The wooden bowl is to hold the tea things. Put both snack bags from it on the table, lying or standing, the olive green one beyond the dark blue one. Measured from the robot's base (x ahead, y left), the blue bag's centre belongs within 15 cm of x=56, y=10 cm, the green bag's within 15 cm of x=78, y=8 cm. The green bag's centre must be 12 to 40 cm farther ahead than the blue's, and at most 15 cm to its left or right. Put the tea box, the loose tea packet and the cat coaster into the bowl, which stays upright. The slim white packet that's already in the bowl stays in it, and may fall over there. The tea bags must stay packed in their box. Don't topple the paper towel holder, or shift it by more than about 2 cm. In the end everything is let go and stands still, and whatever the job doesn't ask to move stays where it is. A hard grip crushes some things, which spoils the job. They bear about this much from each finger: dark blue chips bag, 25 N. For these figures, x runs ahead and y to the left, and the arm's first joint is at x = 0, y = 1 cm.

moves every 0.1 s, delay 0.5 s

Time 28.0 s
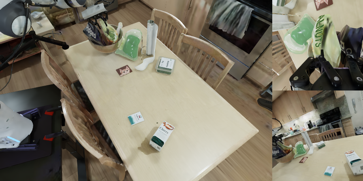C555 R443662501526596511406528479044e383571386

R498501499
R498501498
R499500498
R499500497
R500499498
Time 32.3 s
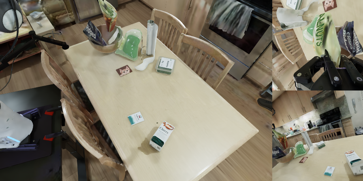C555 R446620502528595513406530482022e378566384

R500501498
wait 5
R502501494500501500490
R505501490500503500490
R510500480500506500490
R514499472500508500490
R519498460501512501490
R522497452501514501490
R527498442502518501490
R530500435503521500490
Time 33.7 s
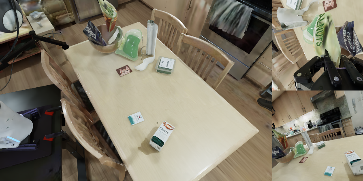C555 R447620502528595513406529482022e378566384

R532504430504526501490
R533507427505529502490
R533510429507532503490
R533513432509534503490
R533516436510536504490
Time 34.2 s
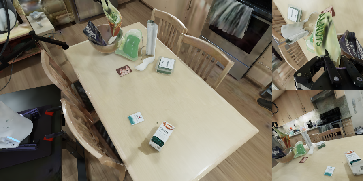C555 R455620488527596508404527496022e379562378

R532519440511538505490
R532521444512539506490
R532522448513540506490
R532522450513541506490
R533522450513541506490
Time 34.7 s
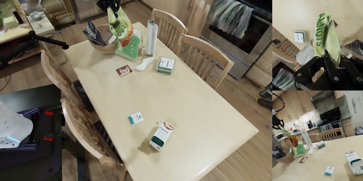C555 R470624462524597504408521533022e378555367

R533522451513541506490
R534523453513541506490
R535526456515541505490
R537529460516541504490
R537535465518541502490
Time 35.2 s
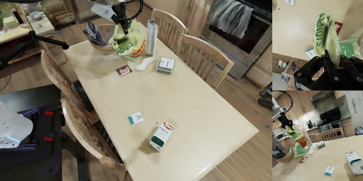C555 R484633440517598507435506576022e380554361

R537539469519541501490
R535543476521539498490
R534546481522538496490
R531548487522536493490
R529549491522535492490
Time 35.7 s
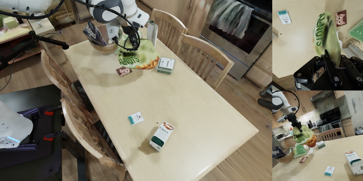C555 R498642421515598516481487597022e384555356

R525546495521532491490
R523542498520529491490
R519536500517524492490
R517532501515520493490
R514528502512514493490
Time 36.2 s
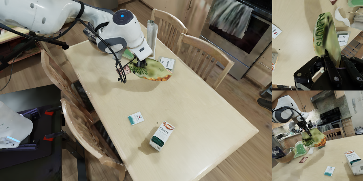C555 R512659411531590531526461588022e390558353

R513526502510509493490
R510526503508504493490
R509526503507502494490
R509520503506501494490
R509514505505500495490
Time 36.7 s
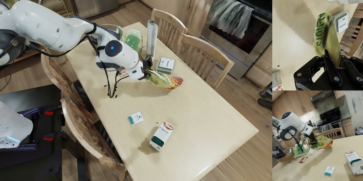C555 R519675409551578536547440565021e400567351

R507509506504499496490
R506506506502499498490
R506508506502499499540
R505511506501499499540
R504514506501499499540
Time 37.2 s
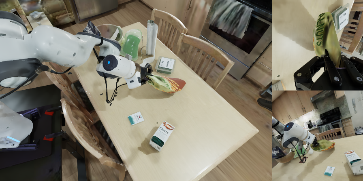C555 R520684408558572539547432556021e409576343

R505515506501499498540
R507513506501499498540
R508512506501499498532
R508507505502499498524
R507504505502499498515
